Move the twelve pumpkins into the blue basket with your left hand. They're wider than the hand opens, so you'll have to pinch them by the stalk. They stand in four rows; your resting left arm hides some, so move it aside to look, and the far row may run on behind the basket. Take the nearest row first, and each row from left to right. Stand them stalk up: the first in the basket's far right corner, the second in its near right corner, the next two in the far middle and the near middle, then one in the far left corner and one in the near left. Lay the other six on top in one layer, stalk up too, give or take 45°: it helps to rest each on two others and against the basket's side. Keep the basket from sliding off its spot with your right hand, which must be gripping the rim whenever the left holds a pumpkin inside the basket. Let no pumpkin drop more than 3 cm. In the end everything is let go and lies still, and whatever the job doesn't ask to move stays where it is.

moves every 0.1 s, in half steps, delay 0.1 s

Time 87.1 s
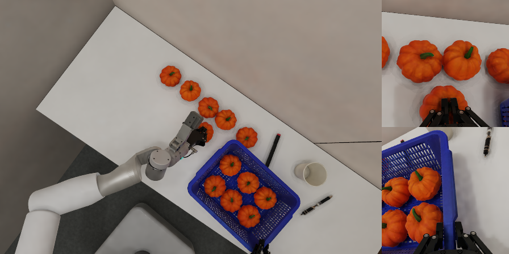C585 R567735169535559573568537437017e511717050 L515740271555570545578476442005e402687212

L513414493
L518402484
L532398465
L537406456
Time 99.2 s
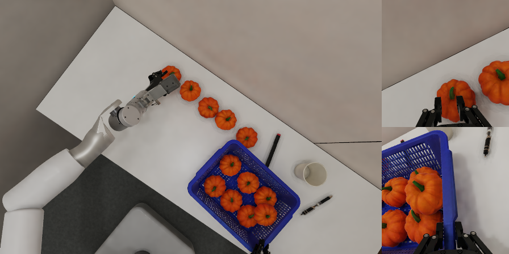C585 R567735169535559573568537437017e511717050 L482732319542561567560536429023e398671219

hold
L502496502
L502496502
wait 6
L509522511
L518542522
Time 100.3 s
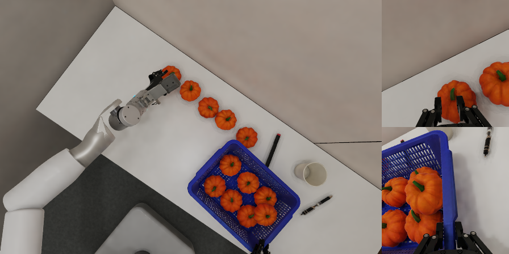C585 R567735169535559573568537437017e511717050 L482732320542561567560536429023e399671219

L516548520
L508542519
L502530514
L503522510
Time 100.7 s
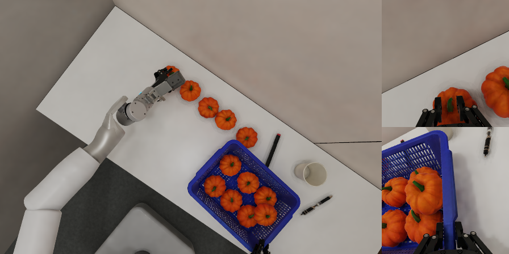C585 R567735169535559573568537437017e511717050 L486739324543561567560536429023e410674218

L501516508
L501510506
L500504504500498502477
L498502502500500502477
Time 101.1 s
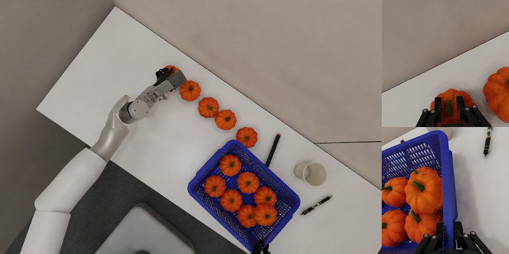C585 R567735169535559573568537437017e511717050 L486742326542561567560536429018e416675217

L498500500500500500488
L498500502502500500495
L500500500500500500495
hold
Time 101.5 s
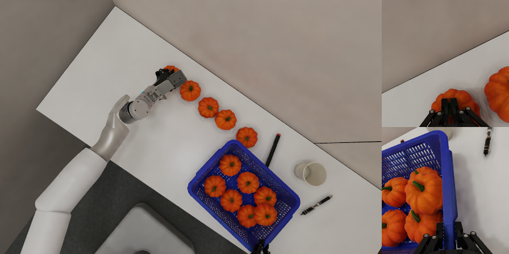C585 R567735169535559573568537437017e511717050 L486742326542561567560537429005e416674217

L498490498
L498478498
L505452494
L512436487
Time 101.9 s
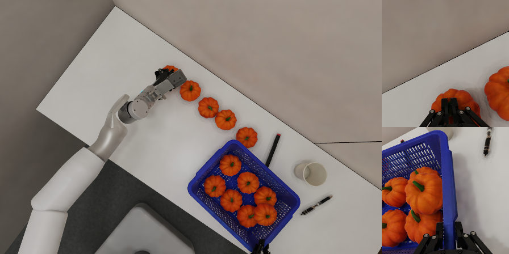C585 R567735169535559573568537437017e511717050 L486739325541562567560537429005e413673218

L528418469
L539410454
L541422454
L532438465
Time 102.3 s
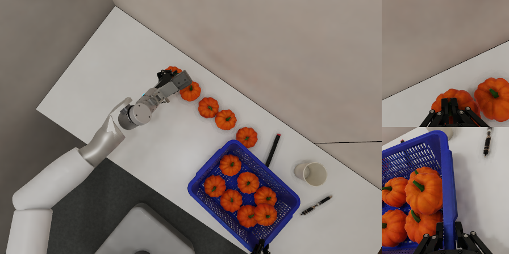C585 R567735169535559573568537437017e511717050 L491724319541562567560537429005e405668220

L516470482
L507488495
hold
hold
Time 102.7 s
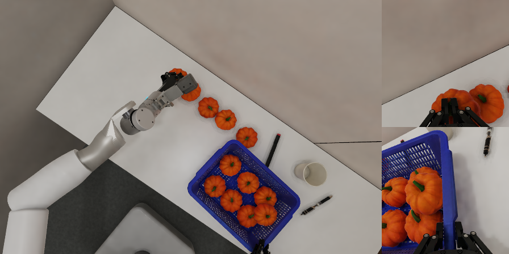C585 R567735169535559573568537437017e511717050 L494718316542561567560537429005e403667221

L510484483
L522468468500504500496
L542468452500508498496
L542478446500506500496
L547490441500508500496
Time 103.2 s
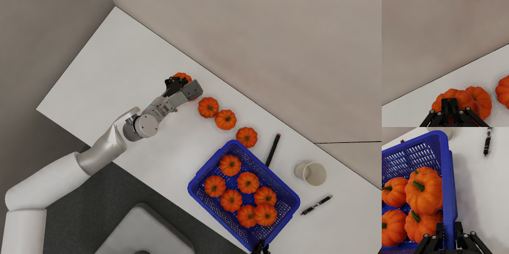C585 R567735169535559573568537437017e511717050 L498714309543561566558537428005e402666221

L549496437500510500496
L547500437500510500496
L547500437500510500496
L545504437498510500496
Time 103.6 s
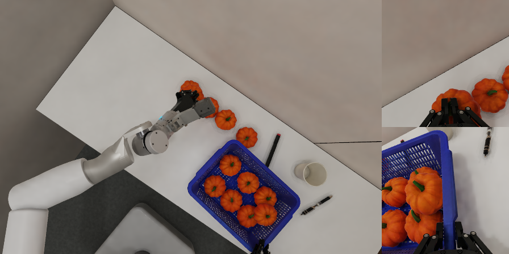C585 R567735169535559573568537437017e511717050 L508712298547561564554538425005e403667220

L547504437498510500496
L547502439500510500496
L547502437500512500496e517520494
L545504437498512500496e517520494
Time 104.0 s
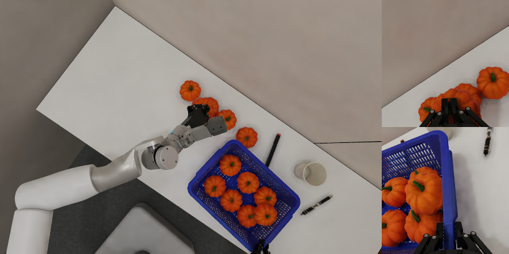C585 R567735169535559573568537437017e511717050 L517712286551561561548538421005e406669220

L545504437498510498496
L545502437500510500496
L548504435498512500496
L547502437498512500496
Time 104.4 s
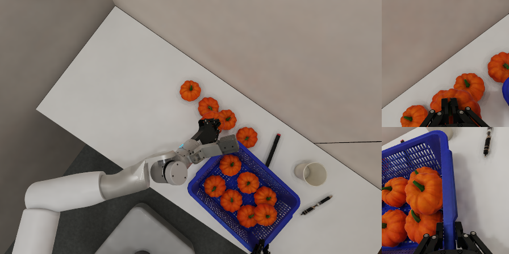C585 R567735169535559573568537437017e511717050 L526712274556561556543537418005e410672219

L545504439500512500496
L545504437500512500496
L545504437500512500496
L545504437500512500496
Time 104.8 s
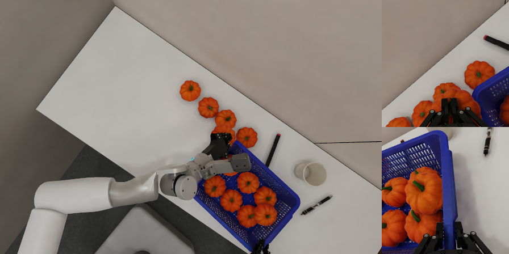C585 R567735169535559573568537437017e511717050 L535712262560561552536537414005e415673218

L543504438500512502496
L543504438500512502496
L545500439500512500496
L545500441500510500496
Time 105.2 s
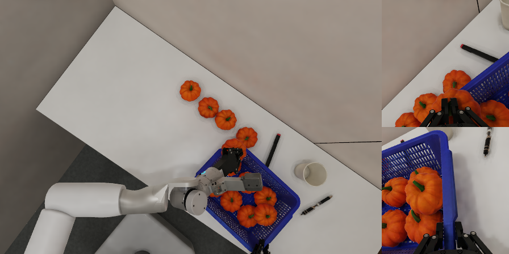C585 R567735169535559573568537437017e511717050 L544713249564561546529537412005e421674216

L543502444500510500496
L545502443500510500496
L545500443500508500496
L545500441500508500496
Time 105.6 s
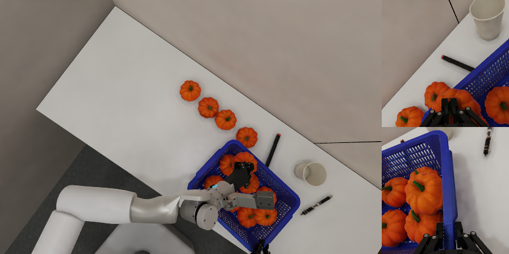C585 R567735169535559573568537437017e511717050 L554713237567561542522537410005e428674214

L543502442500510500496
L543506444500508500496
L545506445500506500496
L545514443500506500496
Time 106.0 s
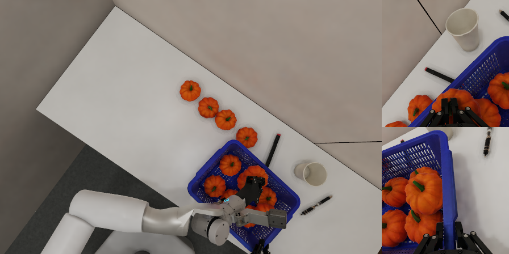C585 R567735169535559573568537437017e511717050 L562713226570561538517537409005e435675210

L544518447500506500496
L526516469
L516526480
L516536486500502500496e515502490
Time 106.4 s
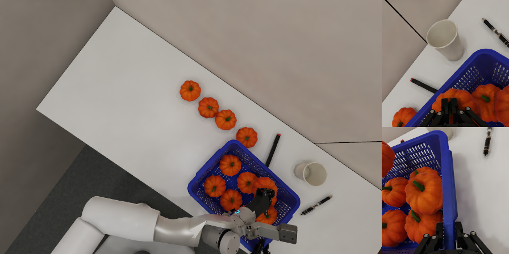C585 R567735169535559573568537437017e511717050 L570716217571561535514537408005e442676206

L516540480e515502488
L509522493
L504518498
L502522500
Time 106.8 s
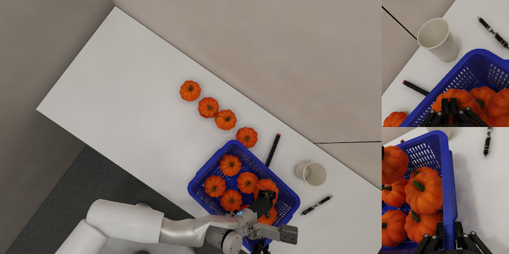C585 R567735169535559573568537437017e511717050 L572721215571561535513537408005e445676204

L500526500
L500522498
L500520500
L500512498
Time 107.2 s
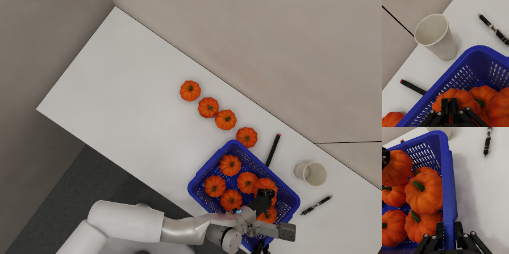C585 R567735169535559573568537437017e511717050 L573725215571561535513537408005e445677203

L500512500
L502516500
L500518500
L500510498500500500520
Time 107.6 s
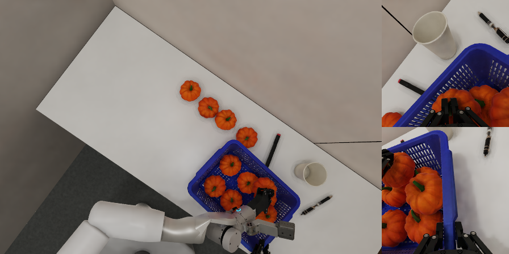C585 R567735169535559573568537437017e511717050 L573727215571561535513537408005e445678203

L500506498500500500520
L500504498500500500515
hold
hold
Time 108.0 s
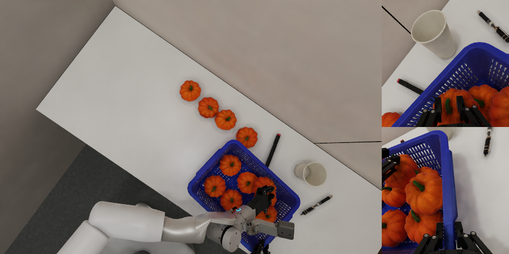C585 R567735169535559573568537437017e511717050 L573728215571561535513537408023e445678203

hold
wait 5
L500482500
L500462500
L486456521498500500500
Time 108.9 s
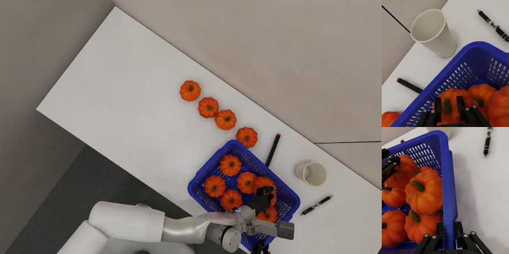C585 R567735169535559573568537437017e511717050 L573727215571561535513537408023e444678203

L469466541498498498500
L457482558496492498500
L458490552494490499500
L456496553494490499500
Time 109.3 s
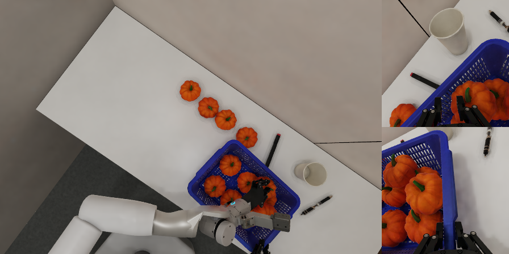C585 R567735169535559573568537437017e511717050 L566722223570561536516535408023e439676208

L456498551494490497500
L456502553492488497500
L458502552492486497500
L458500554493486495500
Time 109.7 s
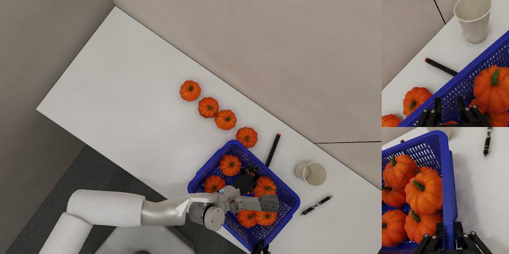C585 R567735169535559573568537437017e511717050 L557722234568562539525530408023e431677211

L458502550491486495500
L456502553491484495500e465518504
L458502552491484495500e468520502
L456504551490484497500
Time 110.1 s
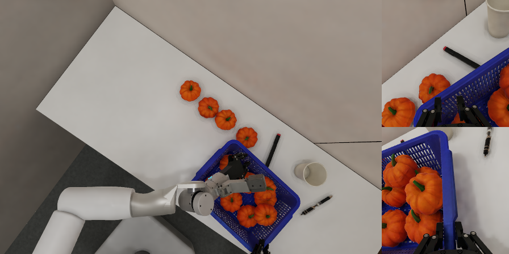C585 R567735169535559573568537437017e511717050 L549723245566563542536524410023e424680213

L456504551490484497500
L456502553491484495500
L456502553491482495500
L456502553493482495500
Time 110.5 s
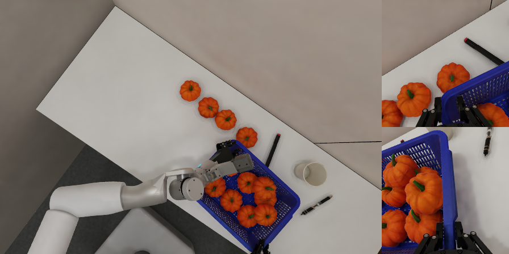C585 R567735169535559573568537437017e511717050 L540724256562564546547516413023e418682214

L458502554493482495500
L453504557491482495500
L455502557491482493500
L453502557491482493500
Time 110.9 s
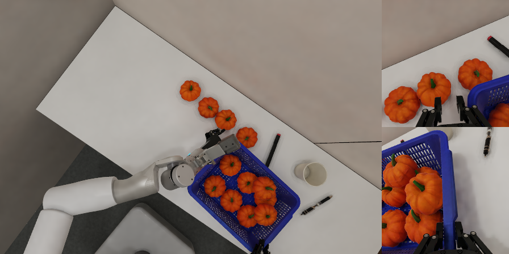C585 R567735169535559573568537437017e511717050 L531725267558565549558509419023e413683214

L453504555493482495500
L453504557493482495500e484510496
L455504555493482495500e486510496
L455504555493484495500
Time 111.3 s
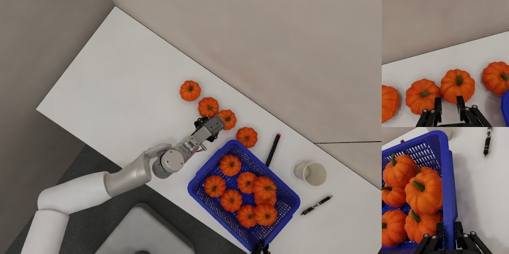C585 R567735169535559573568537437017e511717050 L522725278555565553568502427023e410684214

L455502555493484495500
L453502557493484493500
L453504555495486493500
L451506557494486495500
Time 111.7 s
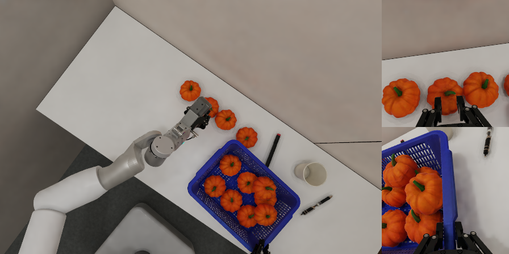C585 R567735169535559573568537437017e511717050 L514726289551566555575496434023e407684214

L455506555494486495500
L474500535496492498500
L479496530498494498500
L476498532498494498500
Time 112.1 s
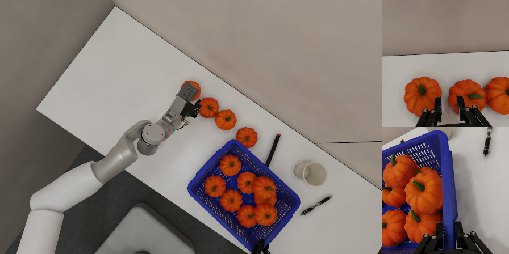C585 R567735169535559573568537437017e511717050 L506728297549567557580492440023e406683215

L472500535498494498500
L481496524
L486498521500496498500
L488500519
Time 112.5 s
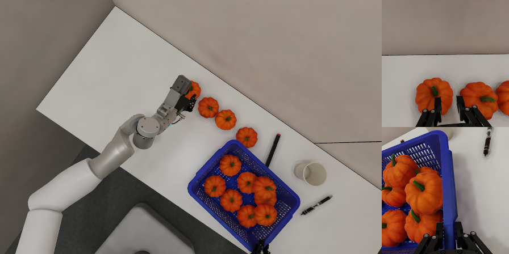C585 R567735169535559573568537437017e511717050 L502729302548567557582491443023e405682215

L490502515
L492500513
L490502513498498498500
L490500515
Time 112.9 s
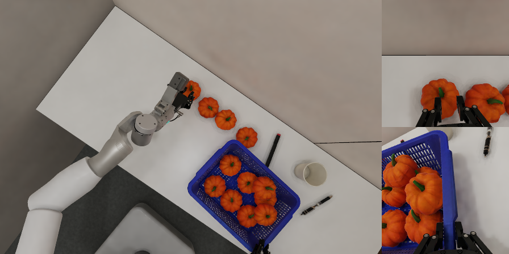C585 R567735169535559573568537437017e511717050 L500731305547567557582490444023e405682215

L490500515
L495498509
L498496504
L500494502
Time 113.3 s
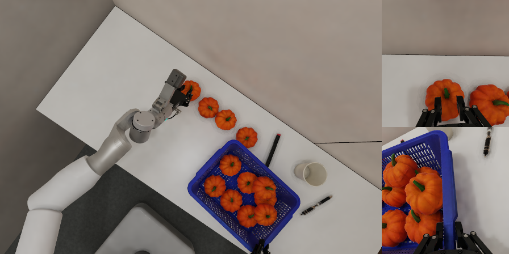C585 R567735169535559573568537437017e511717050 L499731307547567557582489444023e406681215

L500494502
L500494502
L500494502
L502496502
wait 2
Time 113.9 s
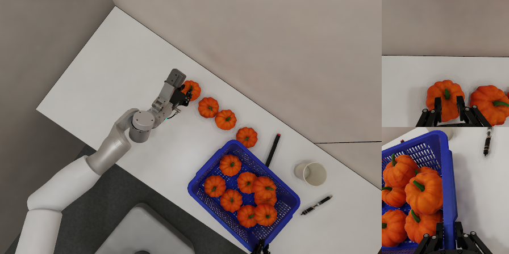C585 R567735169535559573568537437017e511717050 L499731307547567557582489444023e406681215

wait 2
L509522509498500502500
L518544518
L518546520498500504500
L512540517
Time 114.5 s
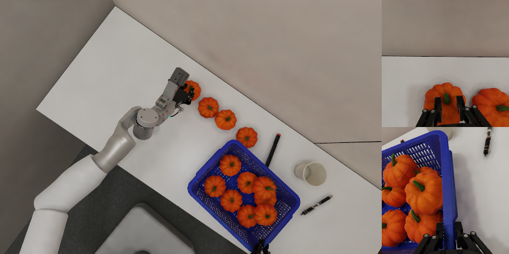C585 R567735169535559573568537437017e511717050 L501736309547568556582489444023e411681215

L508524515
L505520511
L503512508
L502510504
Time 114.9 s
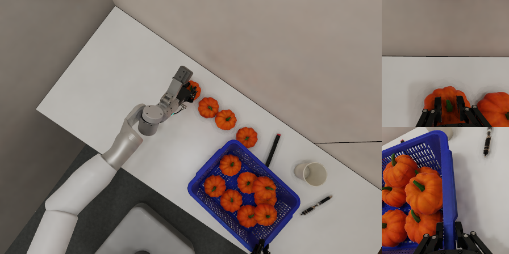C585 R567735169535559573568537437017e511717050 L503741312547568556582490444023e419679215

L500506502498498500476
L498506500498498502476
L500504498500500502488
L500500498500500500495
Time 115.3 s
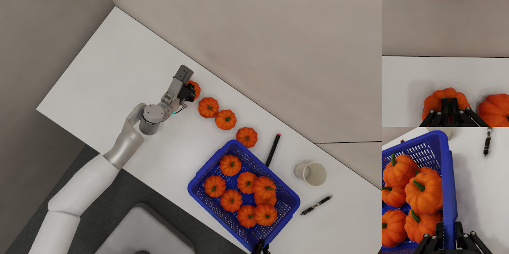C585 R567735169535559573568537437017e511717050 L503742312546569556583490445005e421679214

L498500498500500500495
L498502500
L498492498
L498480498
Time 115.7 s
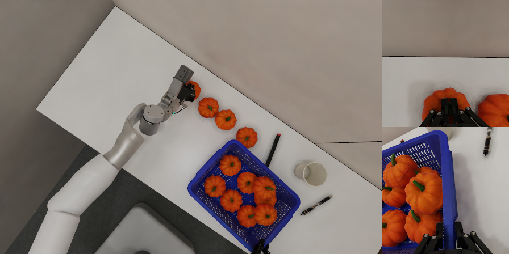C585 R567735169535559573568537437017e511717050 L503742312546569557583490445005e420679214

L505456491
L506440485
L516422464
L520414446
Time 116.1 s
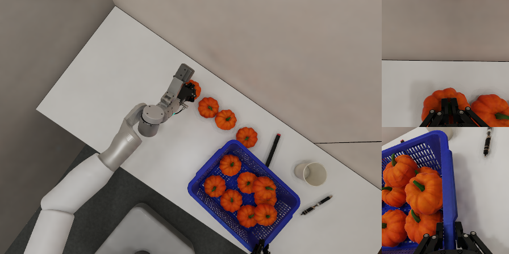C585 R567735169535559573568537437017e511717050 L504732310545569557583490446005e416678216

L524428446
L519444458
L509474477
L503492492
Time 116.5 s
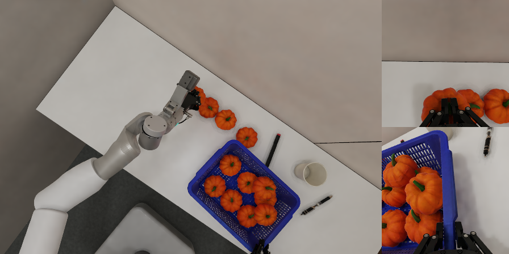C585 R567735169535559573568537437017e511717050 L507719301546569557583490445005e411679216

L498504498
hold
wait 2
L506486481500504500496
L514470463500506500496
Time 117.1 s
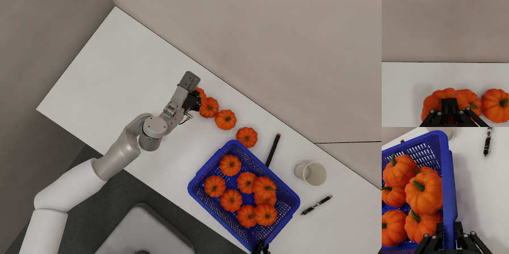C585 R567735169535559573568537437017e511717050 L508718300546569556583490445005e410679216

L522470450500508498496
L525480440500508498496
L524492434500510500496
L528494433500512500496
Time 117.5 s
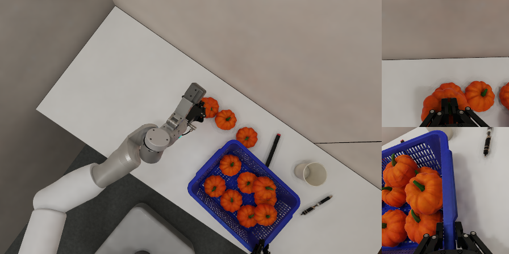C585 R567735169535559573568537437017e511717050 L512713289549568554580490440005e409681215

L526496434500512500496
L526496434500512498496
L528498433500512498496
L526500434500512498496
